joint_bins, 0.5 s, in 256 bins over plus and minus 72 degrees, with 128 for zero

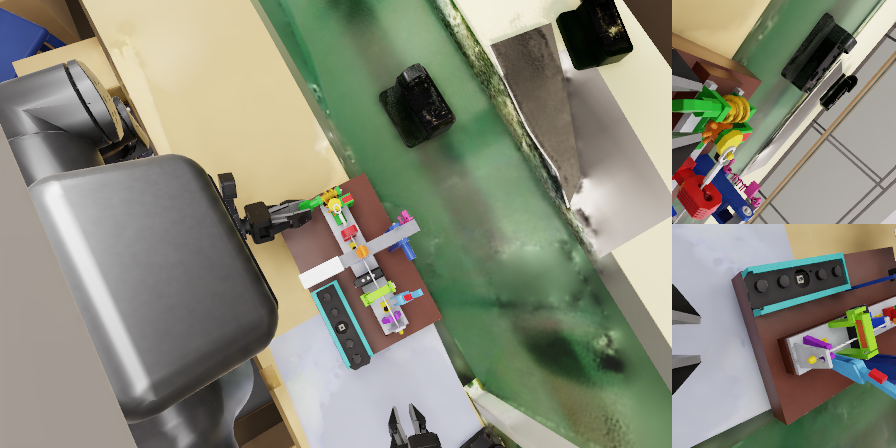R joints -21 -100 82 -119 -33 -7 18, 199 -328 149, 20 55 -81, 94 -34 0, 25. L joints 8 35 -86 -83 54 -75 30, 215 133 96, 96 -17 -22, 1 -77 64, 32. Camera 192 -67 973, 8 16 -98, 88 -48 0

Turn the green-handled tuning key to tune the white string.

128 128 128 128 128 128 128 58 139 127 144 125 127 136 118 78
